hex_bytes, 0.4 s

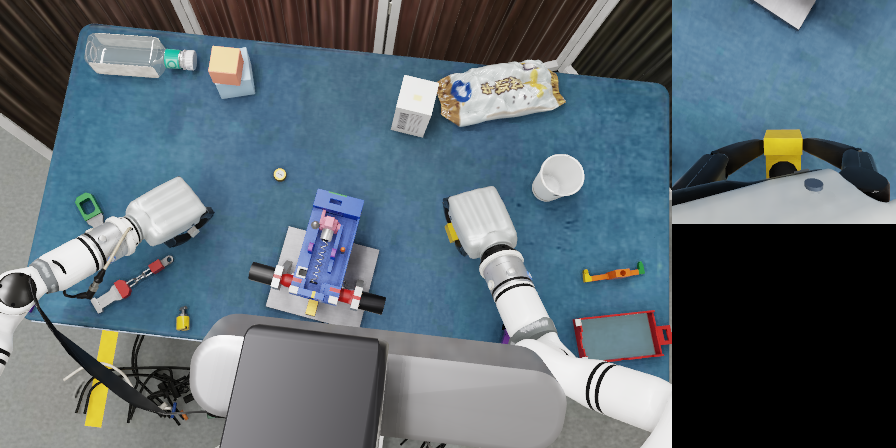R 195 996 206, -19 98 -5, -28 0 96, 29, tips -10 74 129, -8 126 135, -15 88 81, -33 87 76, -52 92 73. L -246 1041 214, 12 99 -12, 73 0 69, 15, tips -7 78 136, -5 118 142, 6 89 89, 23 90 84, 42 97 82. Camera 1105, 0 98 21, 100 0 0

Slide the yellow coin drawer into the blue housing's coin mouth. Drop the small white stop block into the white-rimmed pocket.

B9482F4B3866878622FFF800800800800800800800800800800800800800800800800800800800800800FFF800800800800800800800800800800800800800800800
